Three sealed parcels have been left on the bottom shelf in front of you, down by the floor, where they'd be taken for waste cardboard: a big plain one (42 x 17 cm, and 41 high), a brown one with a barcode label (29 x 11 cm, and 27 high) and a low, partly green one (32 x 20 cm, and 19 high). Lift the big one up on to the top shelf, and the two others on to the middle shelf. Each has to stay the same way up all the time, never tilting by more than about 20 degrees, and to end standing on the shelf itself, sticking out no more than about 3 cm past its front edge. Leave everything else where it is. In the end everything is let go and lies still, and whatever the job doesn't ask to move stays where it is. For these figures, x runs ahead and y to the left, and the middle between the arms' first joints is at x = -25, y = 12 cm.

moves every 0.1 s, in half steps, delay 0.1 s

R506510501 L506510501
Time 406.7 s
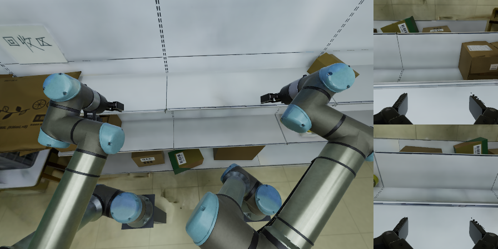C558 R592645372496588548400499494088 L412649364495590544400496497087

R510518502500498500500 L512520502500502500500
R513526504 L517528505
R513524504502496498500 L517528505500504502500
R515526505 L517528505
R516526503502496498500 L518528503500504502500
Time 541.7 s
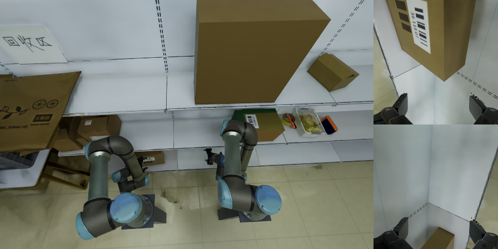C558 R535857392459579547510555417088 L407852374551563559497433574088

R469512505 L471516503
R469512505502500500500 L471516505
R469514505 L471514505500498500500
R469514503 L470514507
R469512505 L470512507502496500500
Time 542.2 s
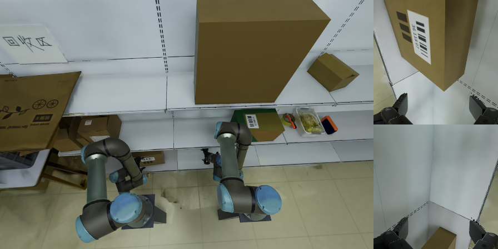C558 R528859395460578548510556418088 L400855376550562560496432573088

R469514503502500500500 L468514507
R469514505 L471514505
R471516503 L471516505502498498500
R471514503502500500500 L473514506
R473514502 L475514506
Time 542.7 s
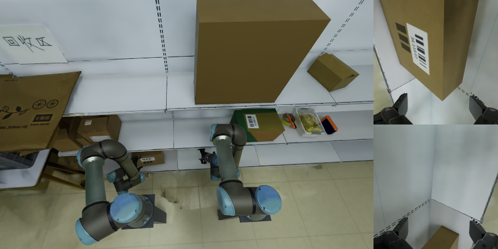C558 R521862397460577549510557419088 L393857378549561562494431572088

R480510501 L484512501
R484510501 L484510501500498500500
R484510501502500502500 L484510501
R482512501 L481512503
R482510501 L486512502
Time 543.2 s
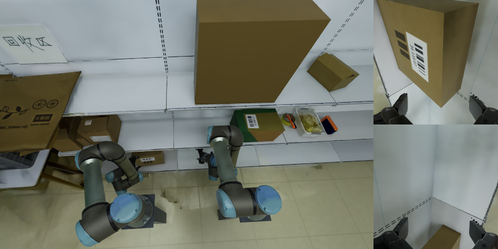C558 R517864398459576551510559420088 L389859380548561563494431572088

R484510499 L488510500500498500500
R486508500 L488508500
R488508498 L488508500
R488508498502500500500 L490508500
R490508498 L492506501
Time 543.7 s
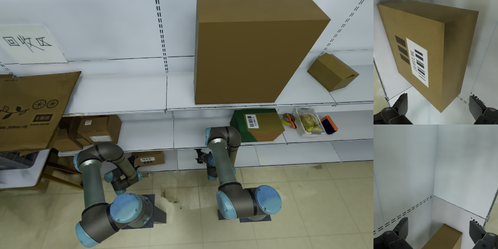C558 R515865399459576551510559420088 L387860380548561563493431572088

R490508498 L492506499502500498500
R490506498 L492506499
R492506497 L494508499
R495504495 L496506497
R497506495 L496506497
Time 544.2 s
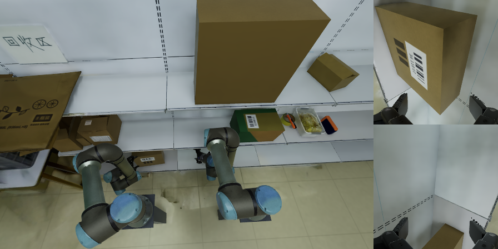C558 R513866399459575552509560420088 L385861381548560564493430571088

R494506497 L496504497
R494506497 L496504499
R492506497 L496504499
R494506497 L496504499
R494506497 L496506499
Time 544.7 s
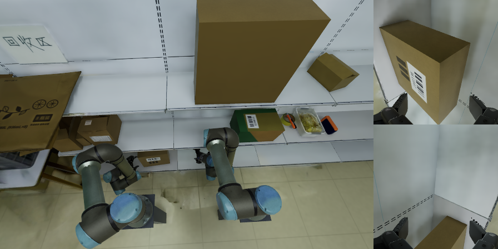C558 R512866400459575552509560420088 L384862381548560564493430571088

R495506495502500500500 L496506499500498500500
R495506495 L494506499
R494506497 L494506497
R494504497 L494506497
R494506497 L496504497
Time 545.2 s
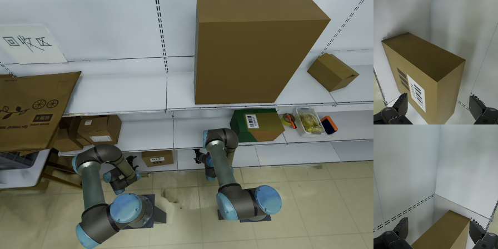C558 R511867400459575553509561421088 L383862382547560565492430571088

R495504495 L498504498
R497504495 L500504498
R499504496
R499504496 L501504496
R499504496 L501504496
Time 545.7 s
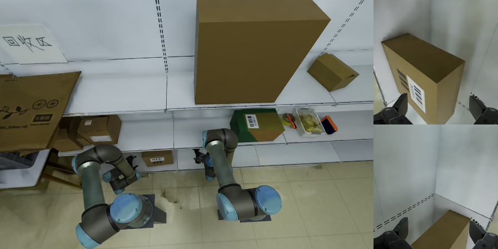C558 R510867400459575552509561421088 L383862382547560564492430571088

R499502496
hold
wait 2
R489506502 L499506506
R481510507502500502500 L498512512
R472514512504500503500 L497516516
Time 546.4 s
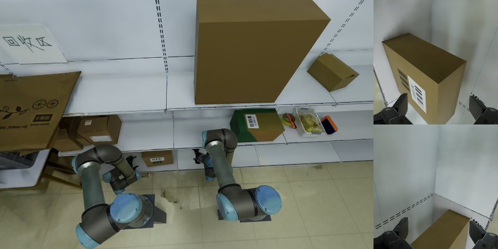C558 R508868400459574553509561421088 L382864383547560565492430571088

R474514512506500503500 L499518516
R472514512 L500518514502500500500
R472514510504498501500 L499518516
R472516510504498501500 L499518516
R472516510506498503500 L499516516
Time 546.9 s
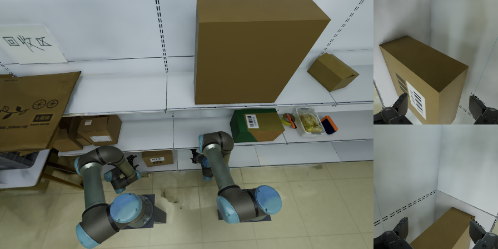C558 R502871402457572555509564423088 L382867386547559565492429570088

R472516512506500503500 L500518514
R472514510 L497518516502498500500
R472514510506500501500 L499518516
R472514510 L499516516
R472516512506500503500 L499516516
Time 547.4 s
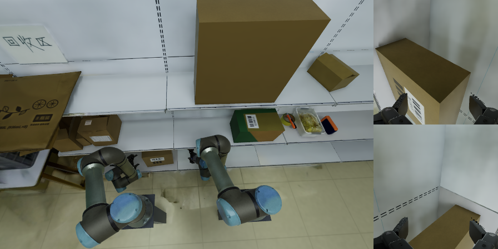C558 R496875404456569558508567426088 L382871389547559566492428569088

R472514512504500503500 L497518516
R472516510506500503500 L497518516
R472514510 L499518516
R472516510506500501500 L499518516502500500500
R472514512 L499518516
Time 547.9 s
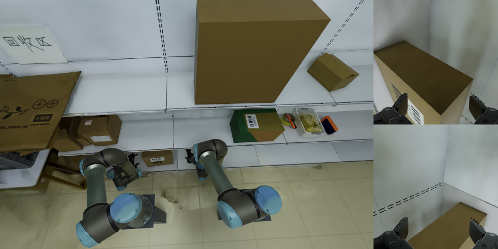C558 R490878407455566560507569428088 L381875393547559566492428569088

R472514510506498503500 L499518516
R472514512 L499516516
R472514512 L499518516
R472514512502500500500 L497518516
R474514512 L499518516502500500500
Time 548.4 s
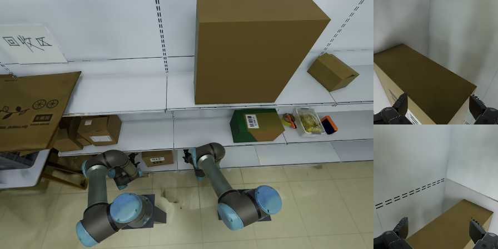C558 R483882409454564561507572431088 L380879397547558567492428569088

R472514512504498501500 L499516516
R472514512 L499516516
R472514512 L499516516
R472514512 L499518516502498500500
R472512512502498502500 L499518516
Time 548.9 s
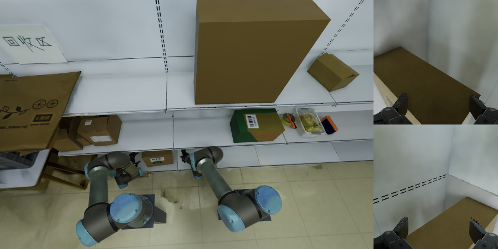C558 R477885412453563562507573432088 L380883400546557568491427567088

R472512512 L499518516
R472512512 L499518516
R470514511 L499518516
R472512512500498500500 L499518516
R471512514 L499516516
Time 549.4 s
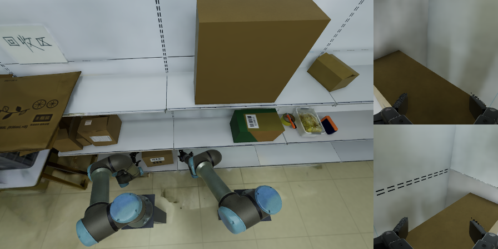C558 R471887414452562562507573432088 L379887403546557568491426567088

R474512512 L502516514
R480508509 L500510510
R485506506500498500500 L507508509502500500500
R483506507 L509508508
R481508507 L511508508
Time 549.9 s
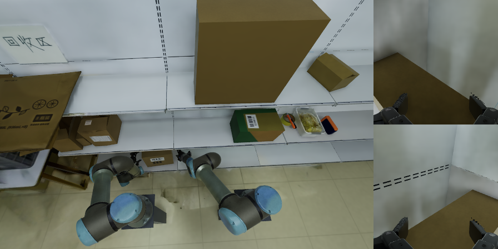C558 R466889416451562561508573432088 L380890406546556569491426567088

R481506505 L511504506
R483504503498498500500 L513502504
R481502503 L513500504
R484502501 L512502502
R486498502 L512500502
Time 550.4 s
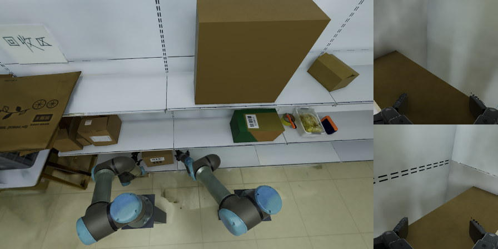C558 R462890417450562560509573432088 L382890407546556569491426566088

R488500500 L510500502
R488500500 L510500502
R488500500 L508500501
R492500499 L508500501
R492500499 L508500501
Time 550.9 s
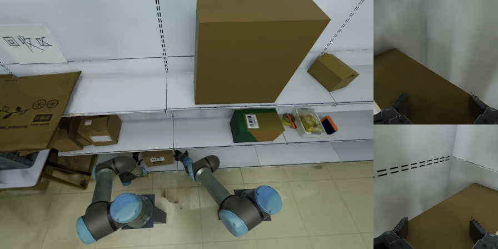C558 R460890417450562560509573432088 L384890407546556569491426566088

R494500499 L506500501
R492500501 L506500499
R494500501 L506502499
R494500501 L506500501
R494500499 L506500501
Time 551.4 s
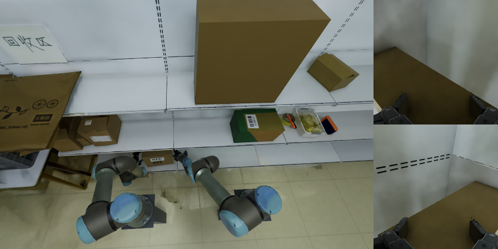C558 R458890416450562560509573432088 L385890407546556569491426567088

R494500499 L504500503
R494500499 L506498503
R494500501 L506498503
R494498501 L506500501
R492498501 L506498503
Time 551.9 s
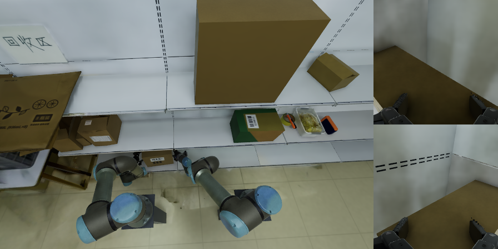C558 R457890416450562560509573432088 L386890407546556569491426567088

R492498499 L506498503
R490498500 L508500501
R492498499 L508498503
R492498499 L508498501
R492498497 L508500499
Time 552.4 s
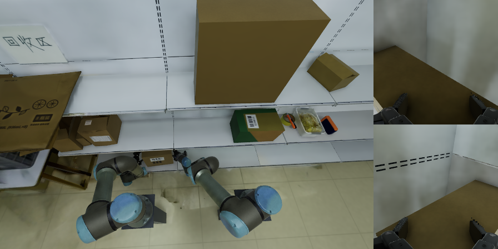C558 R457891416451563561509573432088 L386890407545557569491426566088

R492498497 L508500501
R492496497 L508500501
R492496497 L508500499
R492498499 L508500499
R492496501 L506500499
R492496499 L506500499
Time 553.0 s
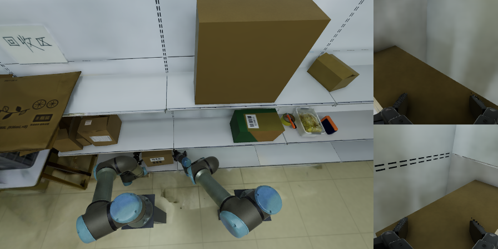C558 R457891416451563561509573432088 L386890407545557569491426566088

R492496497 L508500499
R492496499 L506498499
R492496501 L506498499
R492496499 L506500499
R492496499 L506498501
R492496499 L508498501
R492496499 L508500499
R492496499 L508498501
R492496499 L506498501
R494484499 L506488499
R494472497 L506476499
R496462497 L508464499
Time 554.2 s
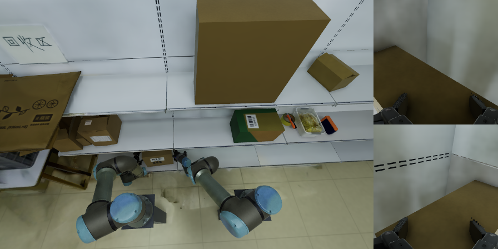C558 R457890416451563560509572432088 L386889407545557569491426567088

R496458497 L508462499
R499462494 L511464496
R499462492 L511466496
R501464492 L513468494
R502464490 L515468492
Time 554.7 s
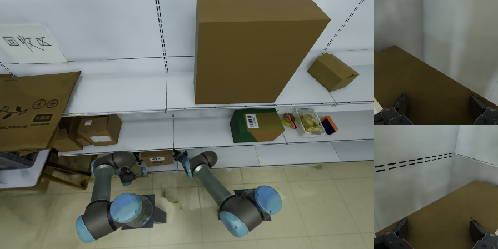C558 R459882413451563560509572432088 L388881405545557569491426567088

R504468487 L516470490
R507468485 L516470490500504498500
R507470483502500502500 L518472489
R507470485 L520472489
R504478488 L513480492
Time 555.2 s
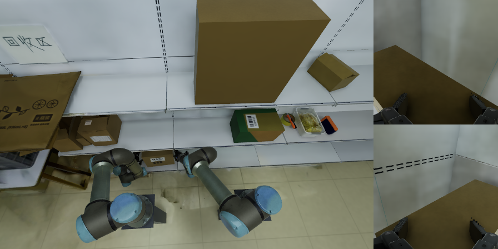C558 R462876410451562561508573432088 L391876401546556568492426567088

R499484494 L511488498
R496490499 L506494501
R494492501 L506494503
R493494503 L506496503
R493494503 L506496503
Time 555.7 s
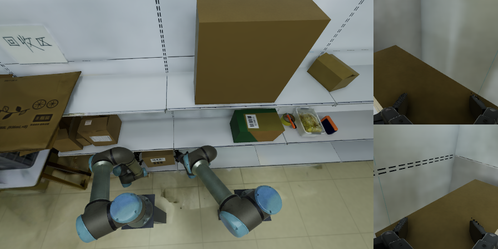C558 R462876409451562561508573432088 L391875401546556568492426567088

R493494503 L504496503
R494494501 L504496503
R494494501 L504496503
R494494501 L504496503
R493494503 L504496503
R493494503 L504496503
R493494503 L504496503
R493494503 L504496503
R493494503 L504496503
R499488494 L511490496500504500500
R504480487 L516482490
R510474479 L521476485
R509476481500500502500 L521478485
R510478479 L521480485502504498500
R510478479 L521480485
